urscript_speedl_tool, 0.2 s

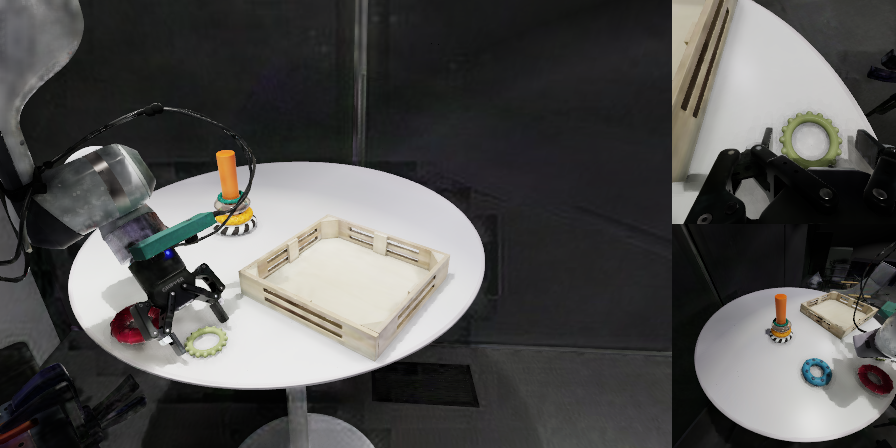R -214 514 541, 54 75 -37, -54 -2 -84, 88. Camera 531, 0 49 87, 100 0 0

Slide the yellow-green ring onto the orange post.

speedl(in_tool([-0.003, -0.001, 0.000, 0.00, 0.00, 0.00]), a=5)
rq_move(0)
